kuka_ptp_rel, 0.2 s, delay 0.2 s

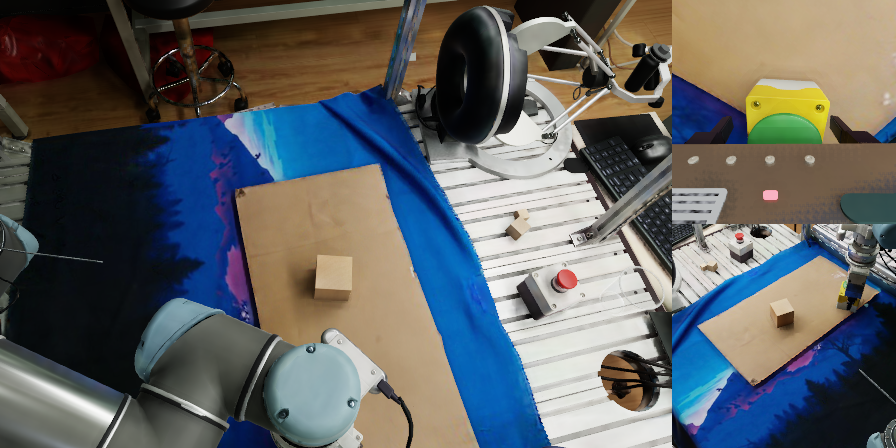R joints -36 -78 102 -114 -90 -71, 507 -223 58, 0 0 -100, 58 -82 0, 106. Camera 483 -269 822, 17 42 -89, 97 -23 7

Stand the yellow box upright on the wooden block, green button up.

PTP_REL {A1 0.02, A2 0.09, A3 0.02, A4 -0.12, A5 -0.04, A6 0.03}
GRIP(34.4)
